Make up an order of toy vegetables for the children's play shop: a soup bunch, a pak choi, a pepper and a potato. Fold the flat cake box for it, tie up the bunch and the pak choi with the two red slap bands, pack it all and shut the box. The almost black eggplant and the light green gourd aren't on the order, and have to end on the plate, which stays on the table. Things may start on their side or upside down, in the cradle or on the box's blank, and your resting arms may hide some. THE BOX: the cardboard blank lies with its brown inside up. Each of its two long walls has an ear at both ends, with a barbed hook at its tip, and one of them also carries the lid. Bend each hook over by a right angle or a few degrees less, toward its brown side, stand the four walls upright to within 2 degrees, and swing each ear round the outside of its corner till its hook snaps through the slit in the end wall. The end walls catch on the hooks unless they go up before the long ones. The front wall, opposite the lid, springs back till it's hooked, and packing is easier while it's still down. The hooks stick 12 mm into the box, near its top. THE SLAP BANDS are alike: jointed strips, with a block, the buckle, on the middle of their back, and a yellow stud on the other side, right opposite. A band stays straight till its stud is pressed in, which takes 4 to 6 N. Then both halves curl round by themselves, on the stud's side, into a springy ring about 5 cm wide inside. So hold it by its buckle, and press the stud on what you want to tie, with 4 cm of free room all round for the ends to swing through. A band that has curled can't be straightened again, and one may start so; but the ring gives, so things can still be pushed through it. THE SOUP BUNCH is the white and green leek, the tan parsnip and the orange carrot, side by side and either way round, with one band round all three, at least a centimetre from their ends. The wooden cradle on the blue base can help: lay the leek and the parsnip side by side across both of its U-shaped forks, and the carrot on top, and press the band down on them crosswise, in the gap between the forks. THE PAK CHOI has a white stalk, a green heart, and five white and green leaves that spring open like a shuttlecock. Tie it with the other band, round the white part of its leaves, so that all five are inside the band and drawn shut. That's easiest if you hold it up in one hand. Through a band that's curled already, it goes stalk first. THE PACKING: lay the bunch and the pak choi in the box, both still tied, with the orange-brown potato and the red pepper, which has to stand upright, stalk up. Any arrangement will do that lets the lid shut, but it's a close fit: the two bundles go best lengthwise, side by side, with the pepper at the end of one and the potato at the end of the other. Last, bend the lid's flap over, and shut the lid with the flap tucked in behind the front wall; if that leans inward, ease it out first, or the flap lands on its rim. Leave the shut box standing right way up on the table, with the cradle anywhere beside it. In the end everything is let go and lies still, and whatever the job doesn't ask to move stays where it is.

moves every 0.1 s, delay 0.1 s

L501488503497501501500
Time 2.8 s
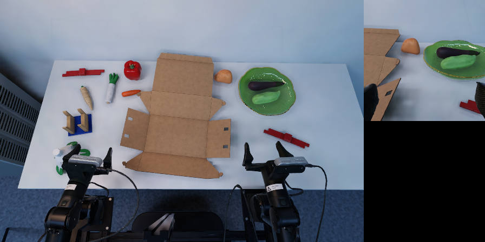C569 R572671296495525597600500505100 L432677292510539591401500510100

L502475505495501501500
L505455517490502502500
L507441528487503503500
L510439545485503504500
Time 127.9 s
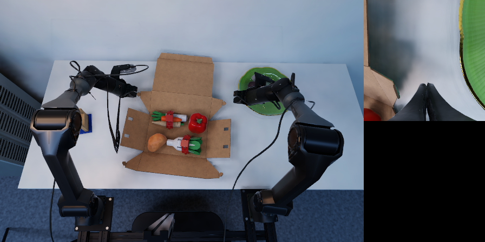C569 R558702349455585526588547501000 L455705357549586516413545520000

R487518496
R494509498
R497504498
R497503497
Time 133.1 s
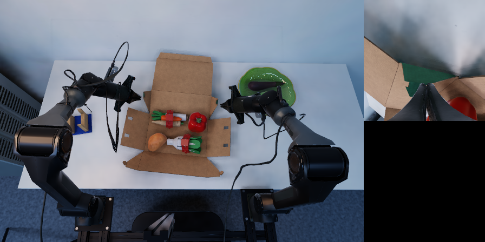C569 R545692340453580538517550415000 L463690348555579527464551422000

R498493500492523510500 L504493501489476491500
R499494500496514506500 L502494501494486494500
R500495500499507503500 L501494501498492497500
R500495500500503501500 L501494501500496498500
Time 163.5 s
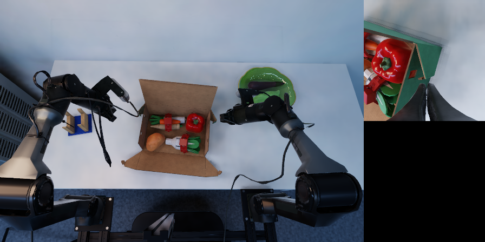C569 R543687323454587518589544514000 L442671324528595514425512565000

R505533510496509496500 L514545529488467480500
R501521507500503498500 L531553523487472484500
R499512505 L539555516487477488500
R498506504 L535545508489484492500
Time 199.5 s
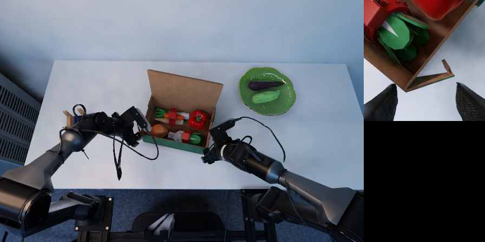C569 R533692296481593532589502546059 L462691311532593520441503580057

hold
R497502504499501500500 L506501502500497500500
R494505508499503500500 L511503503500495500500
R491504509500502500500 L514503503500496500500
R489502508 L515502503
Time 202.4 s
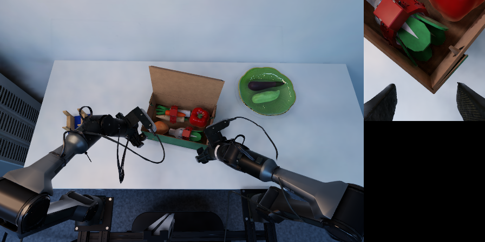C569 R529691296480592532589504546060 L465689310532592522439502579058

R511497488 L491493491
R509498489 L492494492
R509498490 L492494493
R509497490 L491493494
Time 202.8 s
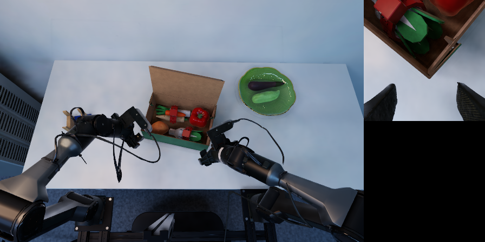C569 R531690294480592532589503546060 L463686308532592521439503579058

R509498489 L492493494
R509498489 L492492495
R509499490 L493492496
R508499492 L494494496
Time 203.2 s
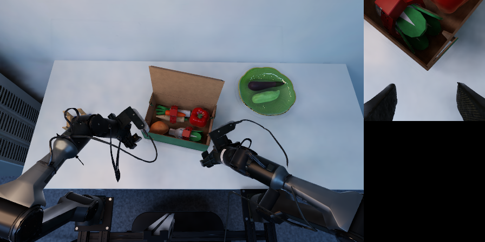C569 R532688292480592532589503546060 L461684307532592521439504579058

R506501493 L496497497
R506501494 L497498497
R505502494 L498498497
R505501494 L498499497
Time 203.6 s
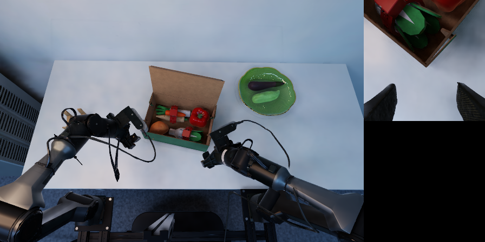C569 R532688292480593532589503546060 L461684307532592521439503579058

R505502494 L498499498
R505502494 L498499498
R505501494 L498499497
R505501494 L498499497
R505502494 L498499497
R505502495 L498499498
R505502495 L498499498
R505501495 L498499498
R505501494 L498499498
R505501495 L499499498
R505501495 L499499498
R505502495 L499499498
R504502494 L498499498
R504502494 L498499498
R505501495 L499499498
R505501495
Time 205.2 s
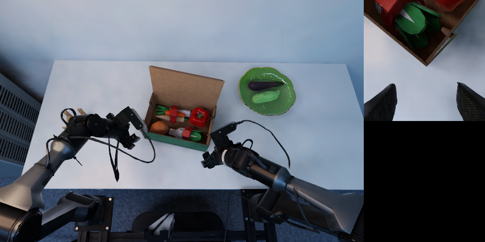C569 R532688292480593532589503546060 L460684307532592521440503580058

R505502495
R505502495
R505502495
R504501495
R504501495
R504501495
R506506503 L503509507
R507510512 L506519514
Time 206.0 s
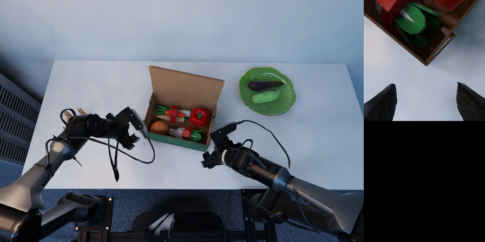C569 R532688292480593532589503546060 L460684307531593521440503580058

R506513518500500499500 L509524520
R504514520 L511523523500498499500
R500512518499501499500 L515516520500497499500
R496509516499502499500 L518510518501496499500
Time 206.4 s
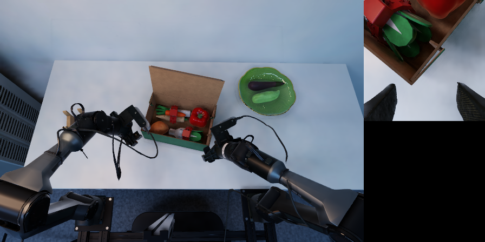C569 R534692299481593532589503545060 L462691312530593520440503580058

R491505513 L519505511501497499500
R488502510500500500500 L518503506500498499500
R488500508501498500500 L516502504500500499500
R488499506501496500500 L515502503501501499500
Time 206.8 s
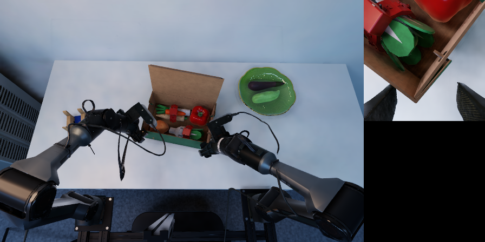C569 R531694302482593531590503544060 L467692314531593520439503579058

R485499506501496500500 L515502502
R483498506501497500500 L516502501500501500500
R479498506 L517502501
R478499506 L517502501
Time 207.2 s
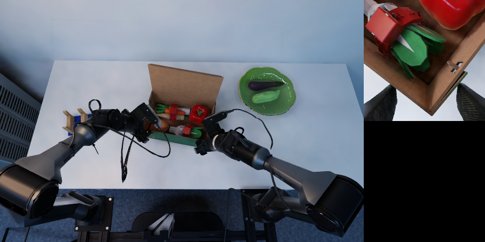C569 R526694304481593531589503545060 L471692314531593520440503580058

R477499505 L519502499
R471498507502497501500 L524501498
R467497508503497503500 L526501497
R464497509503496505500 L529501496500501497500
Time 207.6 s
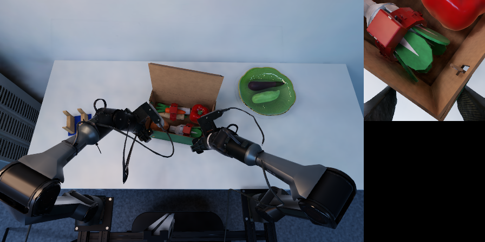C569 R526694305489595528591498542061 L472692315528594521439500579059

R465496508504495507500 L528501495500502496500
R465495508505494509500 L527501495500502496500
R466495508506494511500 L527501494500502495500
R466495507506494511500 L527501495500502495500
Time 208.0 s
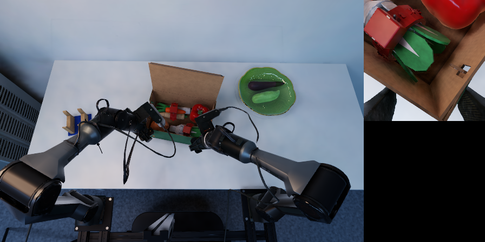C569 R526695305492596527591495541061 L472692315526594522438499579059

R470495505506494511500 L523501494500502495500
R474495502506494511500 L519501494500503495500
R481495497506494511500 L513501493499502495500
R488495492505494510500 L506501492499502495500
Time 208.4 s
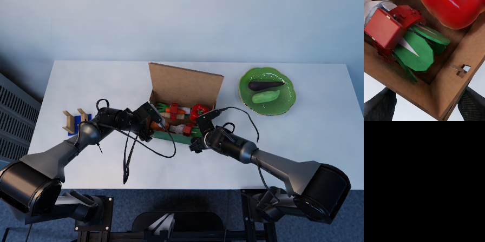C569 R526695305491595529591496542061 L472692315527594522438500579059

R495495487504494509500 L500502491499502496500
R502495483503495507500 L494502490499502497500
R509495481502496505500 L489500490
R515495480501497503500 L484499491
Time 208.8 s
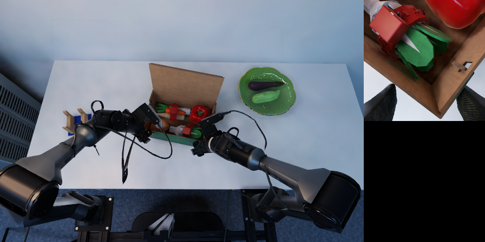C569 R526694301483593531590502544060 L470692314531593522440501580059

R516493481 L483494491
R515492483 L484490492
R513492485 L488488492
R512494486 L490490493
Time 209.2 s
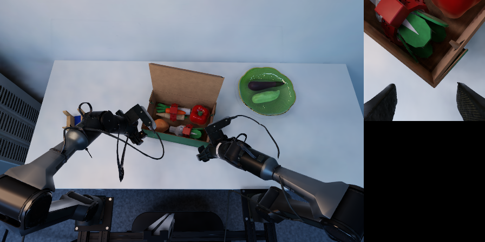C569 R530691297479592532589504546060 L465688312532593521440502580059

R510497488 L493493494
R509498489 L494495496
R509498490 L494495497
R509498490 L494494497
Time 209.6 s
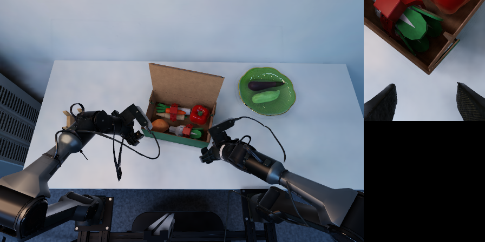C569 R532689296479592532589504545060 L463686310532593520440503580059

R509498489 L494494497
R509498489 L494493498
R508499491 L496495499
R506500492 L498497500
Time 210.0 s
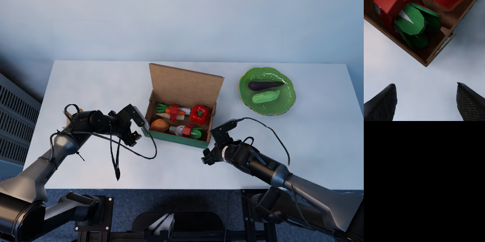C569 R533688294479592532589504545060 L461684309532593520440504580059

R505501493 L499498501
R505502494 L500499502
R504502494
R504502494
R504501494
R504502494
R504502494
R504502494
R505502494
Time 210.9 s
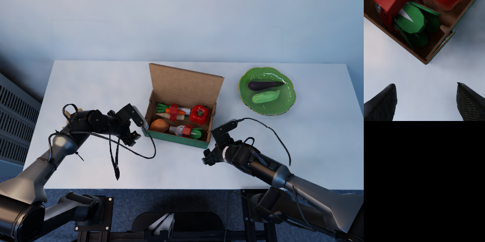C569 R533688294480592532589504545060 L461684309532593520440503580059

R505502494
R504501495
R503500496
R503500496
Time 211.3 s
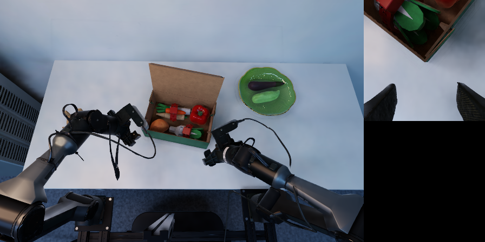C569 R534688293480593532589503546060 L461684309532593520440503580059

R502500496
R502500497
R502500497
R503500497
R502500497
R502500497
R502500497
R503500497
R503501497
R502501497
R502501497
R497493505500503501500 L499493510499496498500
R492486512500507503500 L498486520499492496500
R484471525500515507490 L495474536498485491487
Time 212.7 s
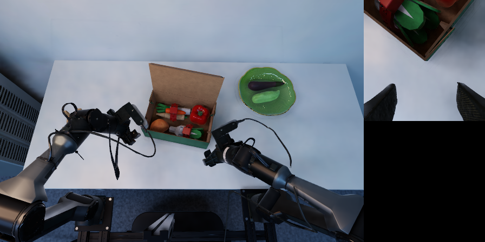C569 R533686294480592533589504545060 L460682313532592522438503579059

R478462535499521510490 L494466546496479487487
R477454543498526513486 L499458556494475483481
R477450547498528515491 L504455560493473481487
R480448549498529516487 L511453561493472479480
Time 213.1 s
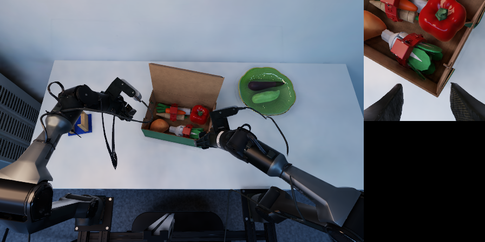C569 R524672308475589538596517522043 L459669332539587529422515561035

R482447549497530517491 L516453561492472478485
R485446549497530518486 L522453559491472476478
R488445549496530520490 L526454557490473475485
R492446549496531522483 L534462546490478478488
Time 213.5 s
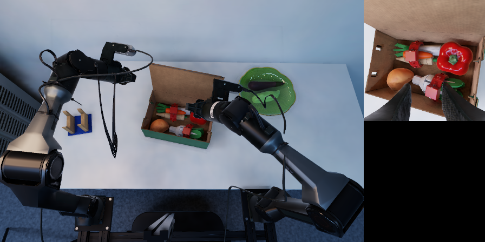C569 R517653325471584546592537489026 L464654354548579537413537533004

R495447550496532523488 L541469535491482481500
R498457549496532523488 L541482517493490488500
R500466548496530523493 L539492503495496493500
R501480538496524519490 L525498497497499497500
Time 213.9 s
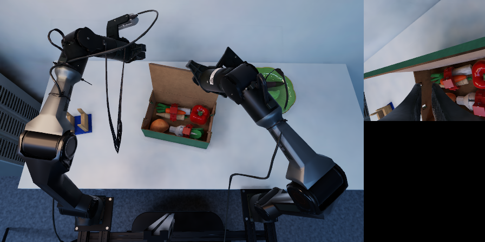C569 R515636341468577555570559459005 L475646364554574541416552516000

R502488530496519515495 L513500496
R502495517497511509500 L505499498
R502499508498505504500 L503499499
R502501503 L503499499
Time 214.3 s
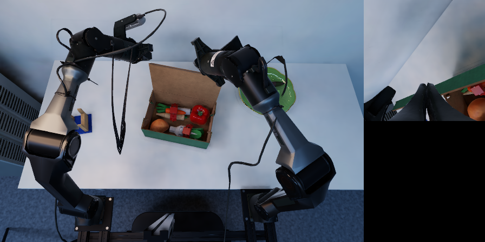C569 R515633348467575558555565447000 L478647363554574539417553516000

R502501502 L503499499
R502501502 L503499499
R502501502 L503499499
R502501502 L503499499
R502501501 L503499499
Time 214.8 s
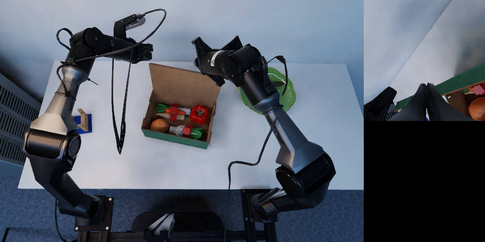C569 R515633349467575558554565447000 L478646363555574539417553516000

L502499499
hold
hold
R500508501
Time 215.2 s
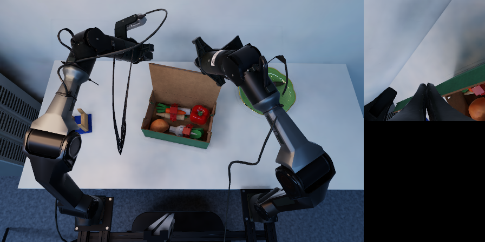C569 R515634349467575558554565447000 L479646363555574540417553515000

R500516501
R500520500
R500517499
R501511498500501500500
